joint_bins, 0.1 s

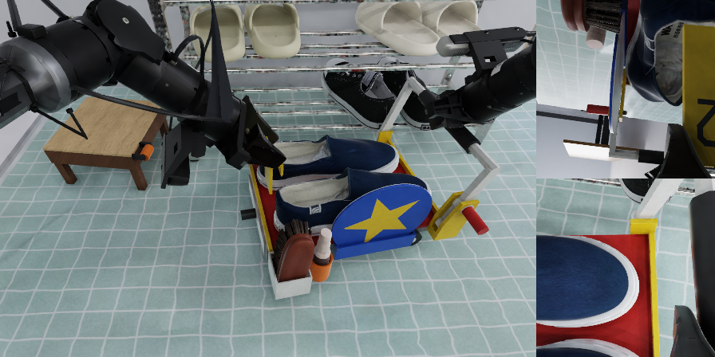R joints 5 98 -82 5 44 -8, 450 -240 205, 56 10 -82, 19 -98 1, 25. L joints -20 100 -90 -44 67 -108, 351 42 235, 10 -71 -70, 98 18 -4, 39. Camera 6 48 538, 69 0 -72, -1 -100 -1

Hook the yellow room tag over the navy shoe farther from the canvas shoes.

128 128 128 128 128 128 66 128 128 130 127 126 129 0
